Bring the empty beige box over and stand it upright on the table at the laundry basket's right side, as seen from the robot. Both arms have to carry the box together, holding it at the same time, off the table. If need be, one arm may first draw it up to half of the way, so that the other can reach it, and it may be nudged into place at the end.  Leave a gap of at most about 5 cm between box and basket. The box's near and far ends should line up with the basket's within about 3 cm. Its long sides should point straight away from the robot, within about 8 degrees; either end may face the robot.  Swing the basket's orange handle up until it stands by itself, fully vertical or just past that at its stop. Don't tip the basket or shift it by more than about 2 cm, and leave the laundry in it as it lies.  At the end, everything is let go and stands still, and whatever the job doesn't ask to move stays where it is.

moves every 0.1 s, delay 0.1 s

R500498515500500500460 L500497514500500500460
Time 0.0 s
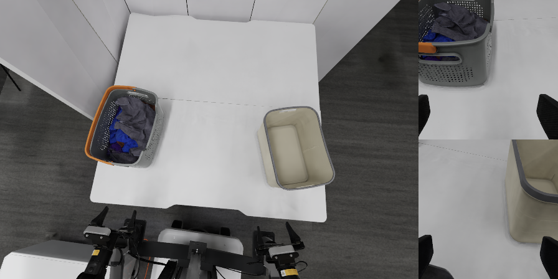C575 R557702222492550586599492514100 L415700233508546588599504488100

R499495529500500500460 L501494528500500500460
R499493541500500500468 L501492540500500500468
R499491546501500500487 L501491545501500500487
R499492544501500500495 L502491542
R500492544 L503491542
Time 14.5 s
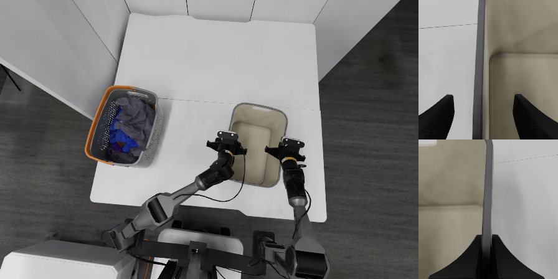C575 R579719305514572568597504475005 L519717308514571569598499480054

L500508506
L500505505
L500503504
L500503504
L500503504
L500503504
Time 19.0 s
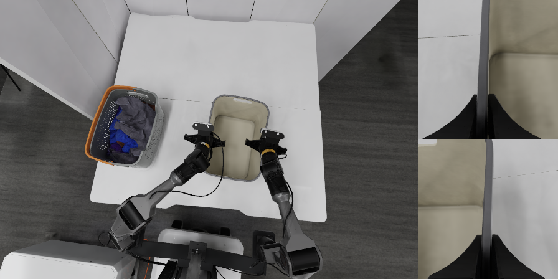C575 R555710311512571569598505478005 L494710315512571570599499484005

R474507508 L473505505
R474507508498500499495 L473505505499500499495
R472507508 L471506506499500499495
R465507510498500498495 L464506507499499499495
R475507507 L474506505
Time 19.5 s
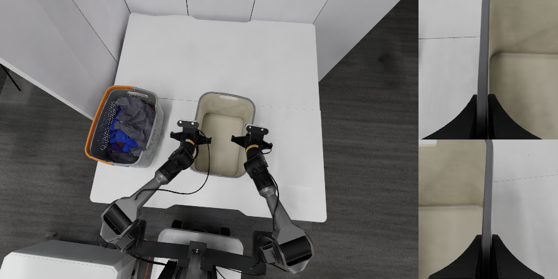C575 R540710315509571570598506481005 L480710317510571570599499487005

R475508507498500498495 L473506504
R472508508498500497495 L471507505499499498495
R465508510498500497495 L464507506
R476508507498501497495 L474505505
R476508507498501497495 L474505505500499498495
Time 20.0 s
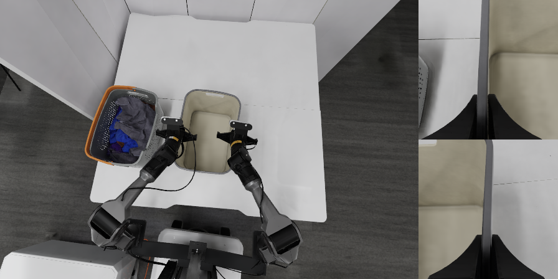C575 R525710319507571570598506483005 L465710320508571570599500489005

R473507509498500497495 L472505505
R466508511498500497495 L465506506
R477509507498501497495 L475505504
R480513505498501497495 L478508504499500498495
R483516505497501497495 L481511504
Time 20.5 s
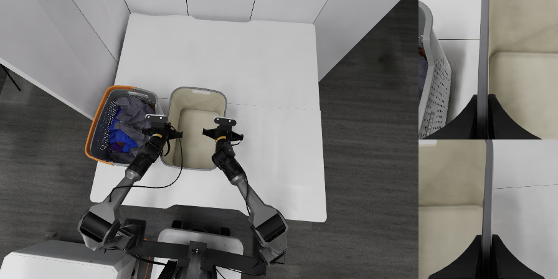C575 R512710323506571570599506486005 L451710322507571570600499491005

R482517506497501497495 L481512504
R484517505498501497495 L483511503500499498495
R491519503498502497495 L490513502
R498520501498502497495 L496514501
R502520500498503497495 L500514501
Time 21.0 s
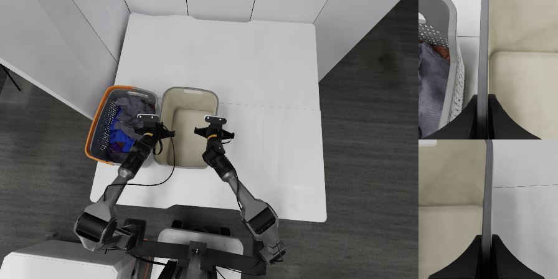C575 R503713325505571570599506487005 L443713323506572569600499492005

R503520500498503497495 L501513501
R503520501498503498495 L502513502
R504522501498503498495 L502514502
R504522501498503498495 L502515502
R505521500498503498495 L503513502
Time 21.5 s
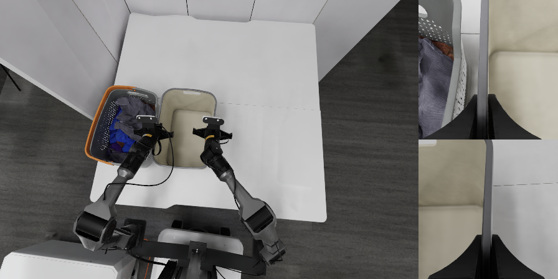C575 R502716325505571570599505487005 L441716323507572569600498492005

R506518500498503498495 L504510501
R507515500498503498495 L505507501
R507514500498503498495 L505506501
R507514500498503498495 L505506501
R507514500498503498495 L505506501
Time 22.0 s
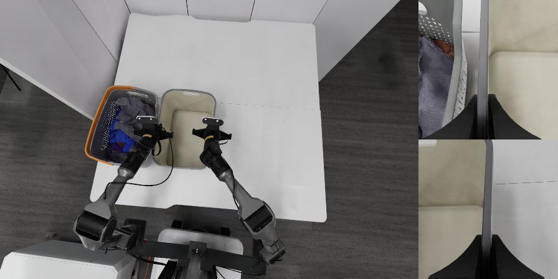C575 R501717325505571570599505487005 L441718323507572569600498492005

R507513500498503498495 L505505501
R505510500498502498495 L504502501
R504507499 L504499501
R503505499 L503497500
R503504499 L503497500
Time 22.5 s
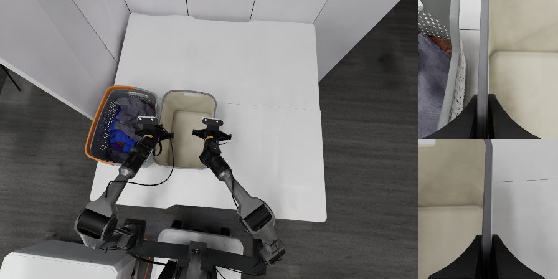C575 R502719325507571570599504486005 L441720323507572569600498492005

R503503499 L503497500
R503503499 L503497500
R503503499 L503497500
R502503500 L503497500
R502502500 L502498500
R501502500 L502498501
R501502500 L502498501
R501502500 L502498501
R501502500 L501498501
R501502500 L501498501
L501498501
L501498501
L501498501
L501498501
L501498501
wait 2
R500501500500500500533 L501498500501500500533
R500501500500500500533 L501499500501500500533
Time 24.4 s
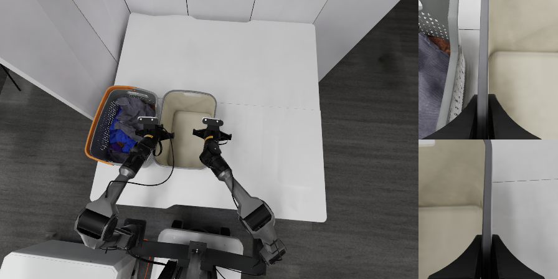C575 R502720326508571569599503486009 L442720323508572569600498491009

R498499499500500502524 L498500501500499500524
R494492499501501505506 L489508501497496500506
R494491499502501505500 L487512499496495500500
R494491499502501505500 L488512498496496500500
R494492499502500504500 L491512498496496500500
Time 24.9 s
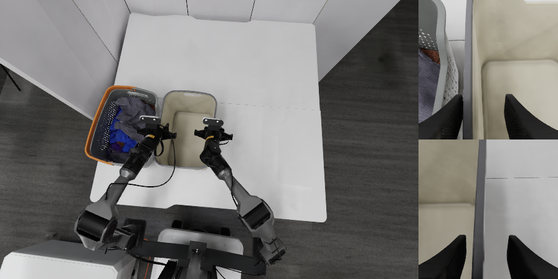C575 R504722326511572568599499486037 L445716324510568572599498488037

R495494499501500503500 L494511497496498501500
R497497499 L496510497496499501500
R498500499 L498507497
L500504498
L501502499
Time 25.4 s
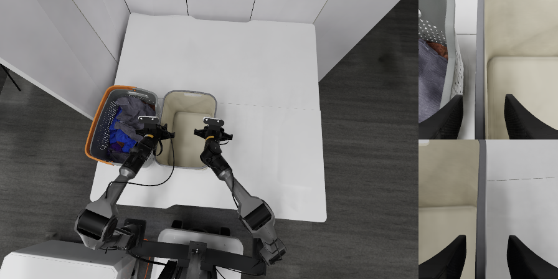C575 R504720326509572569599502485037 L442718324508571570600498491038

hold
hold
hold
hold
R499490496 L499482496
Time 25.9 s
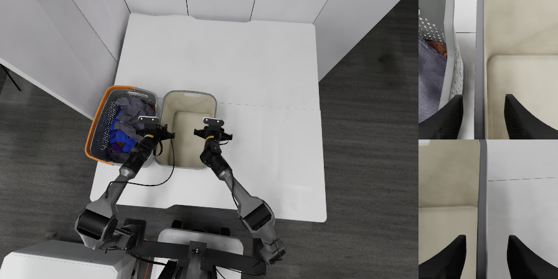C575 R503720326509572569599502485037 L443719324508571570600498490038

R499481491 L498464492
R500474488 L485459493
R501471486 L473459496502501499500
R503475488 L469469499
R505479485 L465480501500501500500
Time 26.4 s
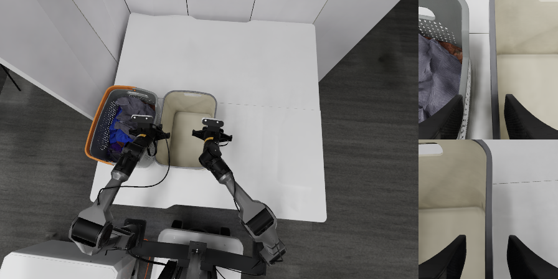C575 R502712322507571570599504486037 L437711321508573568600499490038

R507482483500500498500 L462487502500502501500
R508484481 L461489503
R512490479500500497500 L459490503501502501500
R515494477500500496500 L459490503500502501500
R517497477501500496500 L460491503
